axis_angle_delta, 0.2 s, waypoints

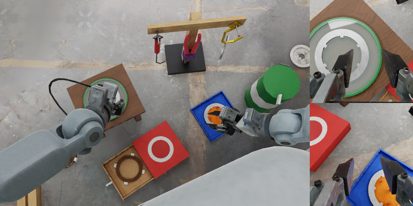R 233 -234 129, 46 47 -75, 72 -69 1, 39. L 409 47 232, 38 -32 -87, -64 -77 0, 40. Camera 123 30 1200, 22 -10 -97, -40 -92 0

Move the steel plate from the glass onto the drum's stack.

right position: -1.1 -1.5 -1.1; rotation: -0.28 0.34 -0.90 1.6; gripper: 4.0
left position: 0.2 0.1 0.0; rotation: 0.13 -0.54 0.83 0.3; gripper: 4.0
